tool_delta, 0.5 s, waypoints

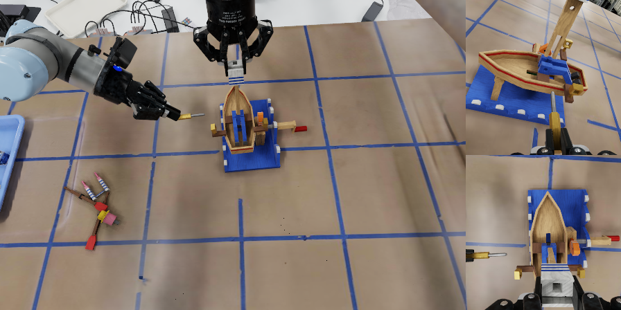R -16 416 376, 1 100 -8, 100 0 8, 31. L -165 538 353, 79 59 -17, 9 -39 -92, 12. Camera 698, -5 91 41, 100 5 0

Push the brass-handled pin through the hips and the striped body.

R500500500500500500470 L505500501498500500488
